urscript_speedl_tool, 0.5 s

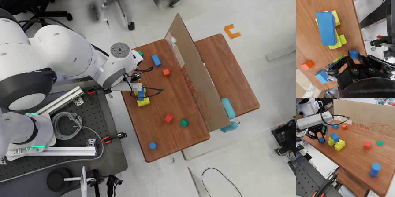R -96 1009 357, 1 100 0, -100 1 1, 30. Camera 1029, 0 97 25, 100 0 0

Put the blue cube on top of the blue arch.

speedl(in_tool([0.070, -0.061, -0.187, 0.00, 0.01, 0.00]), a=5)
rq_move(254)
